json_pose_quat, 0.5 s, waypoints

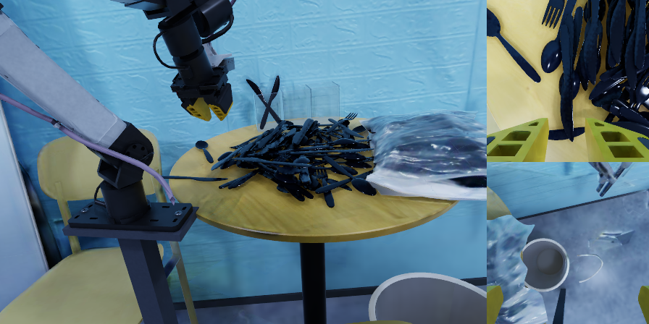R 276 -374 314, 50 0 -87, 1 -100 1, 94. L 196 232 120, 39 -7 -92, -15 -99 1, 25. Camera -416 -4 283, 88 27 -38, 25 -96 -12
{"right": {"position": [0.276, -0.374, 0.314], "rotation": [0.002, 0.966, 0.007, 0.258], "gripper": 0.094}, "left": {"position": [0.196, 0.232, 0.120], "rotation": [0.019, 0.976, -0.073, 0.203], "gripper": 0.025}}

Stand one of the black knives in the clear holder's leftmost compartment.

{"left": {"position": [0.168, 0.237, 0.044], "rotation": [0.017, 0.981, -0.060, 0.184], "gripper": 0.024}}
